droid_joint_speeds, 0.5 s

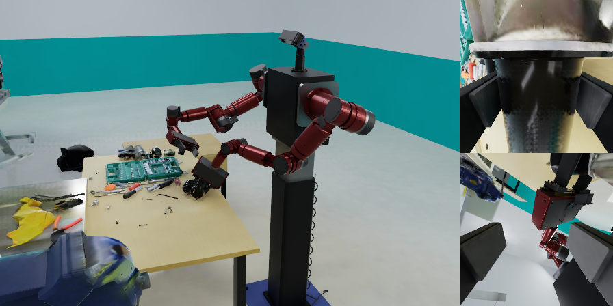R joints 155 -87 52 28 115 -80 -119, 488 -140 198, -7 98 -18, -86 -15 -48, 67. L joints -113 -119 149 -57 -3 58 60, 459 -63 46, 31 -49 -81, -75 41 -53, 62. Camera 941 1681 872, -32 -88 -34, -94 34 0

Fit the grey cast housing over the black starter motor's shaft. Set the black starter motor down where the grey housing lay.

[-0.01, -0.02, 0.09, 0.01, -0.10, -0.02, 0.02, 0.15, 0.01, -0.01, 0.01, 0.03, 0.01, -0.02, -0.01, 0.73]
